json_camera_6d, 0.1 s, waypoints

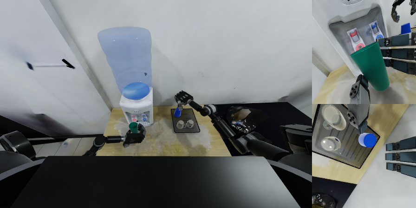R 260 22 921, 33 68 65, -22 73 -65, 88, tips -109 -51 140, -141 -151 138, -115 -170 137, -90 -189 129. L -212 248 835, -35 -56 76, 92 -35 16, 46, tips -109 58 137, -124 131 132, -91 140 132, -61 150 124. Base. Camera 891, 1 -66 -75
{"right": {"position": [0.260, 0.022, 0.921], "rotation": [0.918, -0.066, -0.391, -0.224, 0.726, -0.650], "gripper": 0.088, "thumb": [-0.109, -0.051, 0.140], "index": [-0.141, -0.151, 0.138], "middle": [-0.115, -0.170, 0.137], "ring": [-0.090, -0.189, 0.129]}, "left": {"position": [-0.212, 0.248, 0.835], "rotation": [-0.176, -0.753, -0.634, 0.921, -0.353, 0.163], "gripper": 0.046, "thumb": [-0.109, 0.058, 0.137], "index": [-0.124, 0.131, 0.132], "middle": [-0.091, 0.140, 0.132], "ring": [-0.061, 0.150, 0.124]}, "base": [0.000, 0.000, 0.000]}

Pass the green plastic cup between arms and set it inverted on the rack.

{"right": {"position": [0.260, 0.022, 0.921], "rotation": [0.915, -0.074, -0.397, -0.224, 0.724, -0.652], "gripper": 0.087, "thumb": [-0.109, -0.052, 0.140], "index": [-0.140, -0.150, 0.139], "middle": [-0.114, -0.169, 0.137], "ring": [-0.090, -0.190, 0.129]}, "left": {"position": [-0.211, 0.241, 0.804], "rotation": [-0.178, -0.743, -0.645, 0.920, -0.358, 0.159], "gripper": 0.045, "thumb": [-0.110, 0.057, 0.137], "index": [-0.124, 0.131, 0.132], "middle": [-0.091, 0.140, 0.131], "ring": [-0.061, 0.150, 0.124]}, "base": [0.000, 0.000, 0.001]}
